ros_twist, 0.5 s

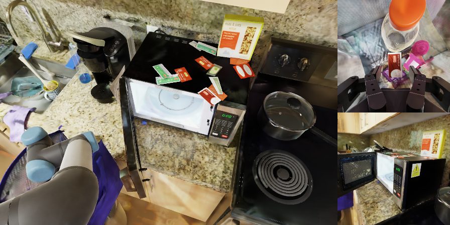R 470 420 -47, -20 -16 -97, -73 68 4, 52. Camera 168 -19 871, 60 3 -80, 5 -100 0

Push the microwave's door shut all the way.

twist: {linear: {x: -0.004, y: 0.011, z: 0.174}, angular: {x: 0.07, y: -0.11, z: 0.00}}
gripper: {position: 0.052}
